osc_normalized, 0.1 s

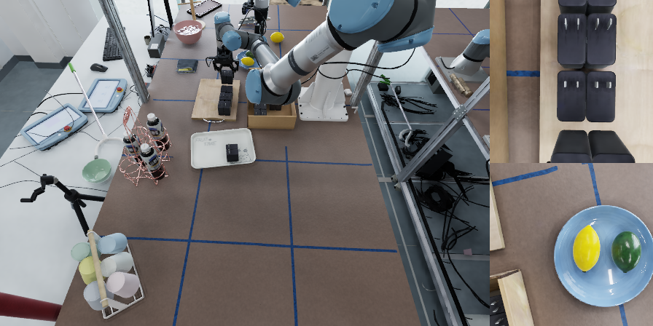R 345 -319 202, 1 1 -100, -26 -97 -1, 87. L 521 -99 109, -1 0 -100, 100 -2 -1, 65. Camera 373 1117 1008, 2 -57 -82, -100 -4 0

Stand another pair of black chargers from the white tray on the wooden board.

[0.000, 0.000, 0.000, 0.000, 0.000, 0.000, -1.00, -0.002, 0.010, -0.040, 0.000, 0.000, 0.000, 0.43]
